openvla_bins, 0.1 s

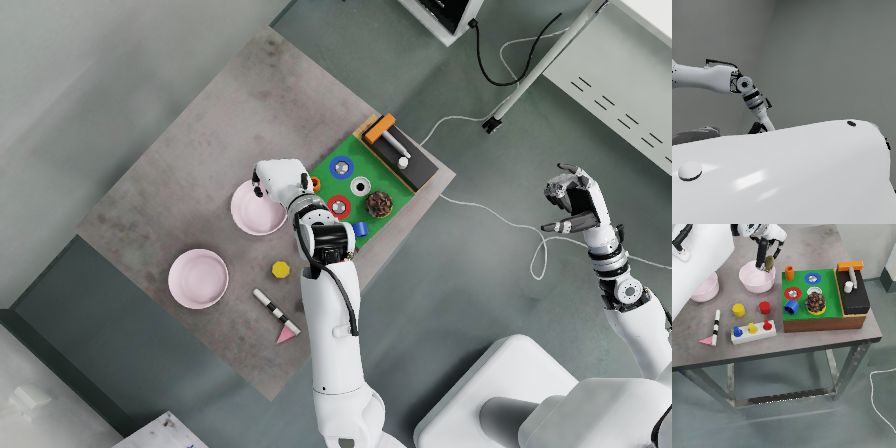R 381 -52 850, -82 -11 -56, 18 -98 -7, 95, tips -40 94 192, -37 203 200, -50 121 152, -70 125 143, -91 131 136. L -86 -50 896, -7 22 97, -26 -95 20, 47, tips 21 88 202, 22 170 214, 33 118 159, 55 122 155, 77 127 151. Camera 1001, 0 -16 -99

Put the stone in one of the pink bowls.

128 128 128 128 128 128 255 128 128 128 128 128 128 128 128 128 128 128 128 128 128 128 114 129 134 128 120 130 0 128 128 128 128 128 128 128 128 128 128 128 128 128 128 128
